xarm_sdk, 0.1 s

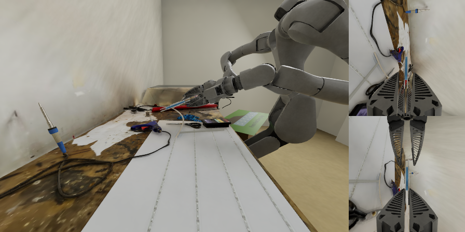R 447 128 184, 62 74 -25, 38 0 93, 12. L 397 225 206, 90 -25 -37, 38 0 93, 45. Camera 176 886 327, 39 -88 -28, -91 -41 -1
right.set_servo_cartesian([447.4, 128.1, 184.4, 105.4, -16.3, 135.4])
right.set_gripper_position(83)
left.set_servo_cartesian([397.4, 225.1, 206.1, 111.5, 5.5, 76.7])
left.set_gripper_position(322)

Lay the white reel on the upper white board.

right.set_servo_cartesian([447.4, 128.1, 184.3, 105.4, -16.4, 135.4])
right.set_gripper_position(0)
left.set_servo_cartesian([404.2, 224.7, 203.2, 111.6, 5.5, 76.8])
left.set_gripper_position(316)
